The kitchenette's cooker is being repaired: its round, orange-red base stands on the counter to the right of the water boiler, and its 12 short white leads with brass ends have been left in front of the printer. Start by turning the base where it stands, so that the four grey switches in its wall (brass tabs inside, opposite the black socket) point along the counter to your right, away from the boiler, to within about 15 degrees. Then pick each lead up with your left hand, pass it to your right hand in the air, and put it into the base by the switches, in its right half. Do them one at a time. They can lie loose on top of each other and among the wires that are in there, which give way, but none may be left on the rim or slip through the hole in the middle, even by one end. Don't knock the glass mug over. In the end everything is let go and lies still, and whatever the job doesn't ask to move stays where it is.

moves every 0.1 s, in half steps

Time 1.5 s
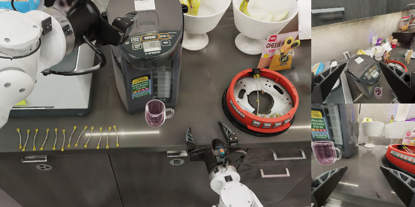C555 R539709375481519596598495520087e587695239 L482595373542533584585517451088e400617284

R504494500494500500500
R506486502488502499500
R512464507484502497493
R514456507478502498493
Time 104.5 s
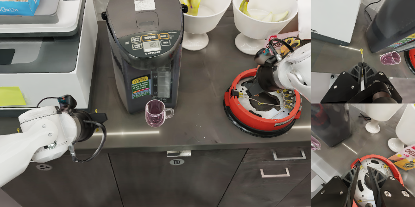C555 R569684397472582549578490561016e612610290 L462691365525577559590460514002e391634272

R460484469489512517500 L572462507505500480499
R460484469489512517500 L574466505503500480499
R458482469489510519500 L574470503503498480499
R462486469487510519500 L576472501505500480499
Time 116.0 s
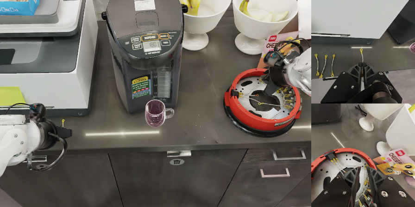C555 R586690410483579559561461569011e608612295 L432702362514583553599484498002e387634260

R454482467489510515500 L562468508505496484499
R447474462489512519500 L576462509503496480499
R464482475493506512500 L550472507503498488499
R471488480493506512506 L549472509503498488499
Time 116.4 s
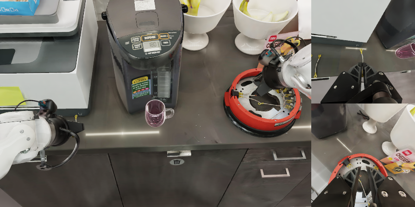C555 R577687403478581554570474567011e610610292 L444697363522581555596473502002e388635263

R468488474489510515506 L562470508503496484499
R460484471489512517500 L576462509505498482499
R473488482493506512500 L550474505503500488499
R473490480493506512500 L550474505503498488499
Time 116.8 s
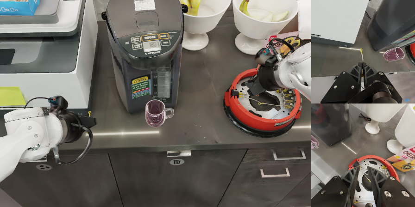C555 R571685398473582550576486563016e611610291 L455693364529577556593463504002e389635266

R470488474489510515500 L562468508503496484499
R460484471489510517500 L578462507503498480499
R475490482493506510500 L550474505503498488499
R475492480493508510500 L550476503505498488499
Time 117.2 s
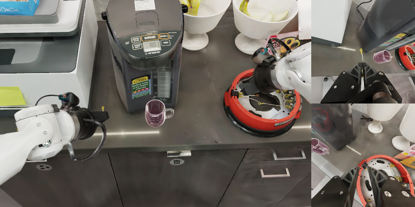C555 R565683393468583547581498559016e613610289 L466688366535573558588453507002e391635270

R468488476489512515500 L564472504503496484499
R458484471489510517500 L578470501503498480499
R475488482493506512500 L552480502503500488499
R475490480493506512506 L554484500503498488499
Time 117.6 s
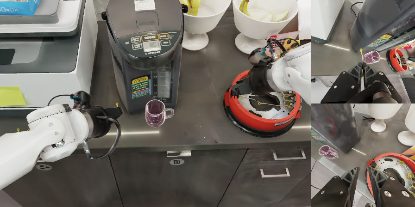C555 R559680389463582543584511553017e614611288 L477684366540569561582444508001e393636275

R470488474489510515506 L566480503503496486499
R460486469489510517500 L582478498501498484499
R475490480493506510500 L554484498501500490499
R475492480493506510500e498486494 L554488498503500490499
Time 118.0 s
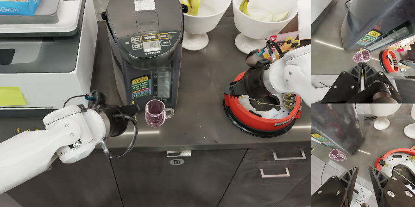C555 R552678384457581541586523546021e615611287 L489682367544565562577437510001e397638281

R468488476489510515500e501484492 L566488501503498486499
R464490469487512515500 L582486496501500484499
R477494478491506509500 L556488496501500490499
R472494474493506510505 L554490496503498490499
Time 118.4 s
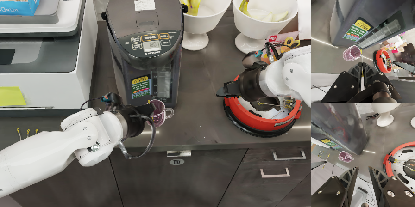C555 R546675380452579538586534538022e615609285 L500680367548560563571431511001e401641286

R458488467489510515505 L566490499503496486499
R447486460489510517500 L583490494501498484499
R468492476493506510500 L556492496501500490499
R473500480491506509500 L554490498503500490499
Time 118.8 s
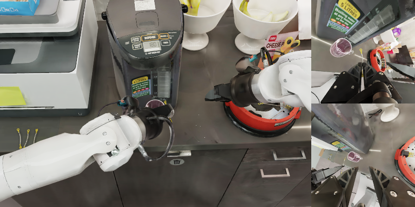C555 R538673374447576536584544531025e616609284 L511680366552557564566426512001e406643291

R471502482489510513500 L562488502503496488499
R467504482489510513500 L570490497503498488499
R475504484491506509500 L556492496503500490499
R478514494496504506500 L538494497501500492499
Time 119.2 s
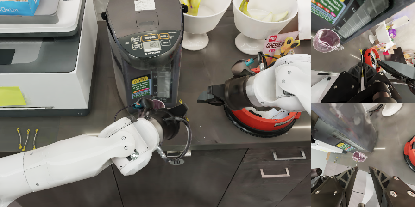C555 R532673372442573536581554521025e616609284 L523679366554551567559421513001e413646297

R478524500496502504500 L526496498
R478526500 L520494499500500496499
R484520503 L516494501
R488514503498502502500 L512494501502500496499
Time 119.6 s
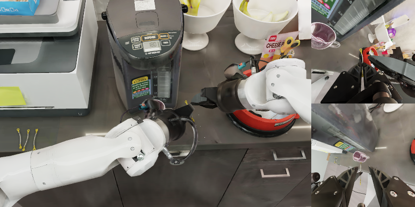C555 R528677372441573535581556520025e614609287 L526679366555550566558419513001e416647298

R490512503 L510492501
R490512503 L510494501
R490510503 L512494501500498498499
R490510503498500502500 L510494501
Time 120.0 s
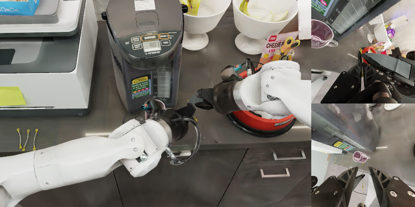C555 R526679373441573534580557519025e613609289 L528678366555550567557419514001e417648299

R494506504 L506494500
R498504502 L502496502
L500496502
L502494500
L502494500
L502496500
L500496500
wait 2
